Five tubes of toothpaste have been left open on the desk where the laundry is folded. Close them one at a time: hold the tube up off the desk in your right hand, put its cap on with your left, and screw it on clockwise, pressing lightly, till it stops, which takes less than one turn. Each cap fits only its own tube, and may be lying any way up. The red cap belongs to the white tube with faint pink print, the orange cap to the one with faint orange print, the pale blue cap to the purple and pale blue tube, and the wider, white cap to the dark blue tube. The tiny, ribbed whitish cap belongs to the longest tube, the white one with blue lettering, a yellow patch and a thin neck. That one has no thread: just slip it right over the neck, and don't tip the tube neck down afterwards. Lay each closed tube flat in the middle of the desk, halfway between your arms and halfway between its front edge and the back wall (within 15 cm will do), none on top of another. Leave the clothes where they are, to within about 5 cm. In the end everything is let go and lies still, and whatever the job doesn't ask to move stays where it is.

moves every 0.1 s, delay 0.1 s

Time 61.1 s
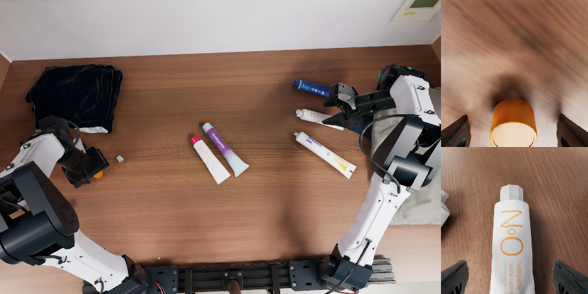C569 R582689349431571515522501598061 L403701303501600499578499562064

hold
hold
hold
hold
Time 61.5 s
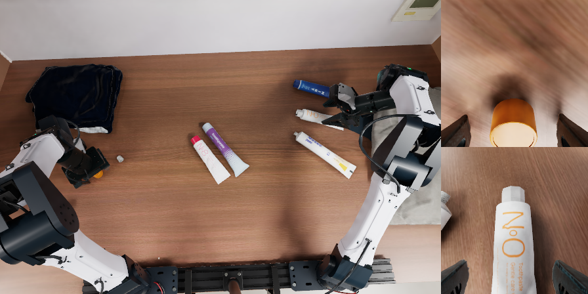C569 R582689349430570515522501598061 L403701303501600499578499562064

hold
R496504502 L499498500
R491507504500499499500 L499496501
R487516505 L499496501500500500460
R481523506 L499496501500500500460
R482523503 L499496502500500500477
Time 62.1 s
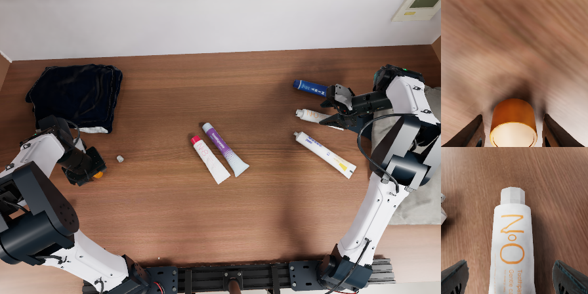C569 R579693350431571515520499598061 L403701303501600499578499562029

R487518501 L499496502500501500492
R493510501 L498496503501501500493
R497506502 L497496504501500501493
R498503503 L497492504
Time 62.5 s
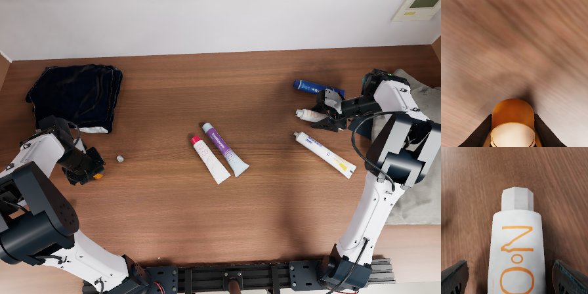C569 R576697350430571513520501598061 L403701303502600499578500562028

R498502503 L497488504
R498501503 L509473510504498498490
R498501503 L520458518508496496490
R498501503 L538446529515492491490
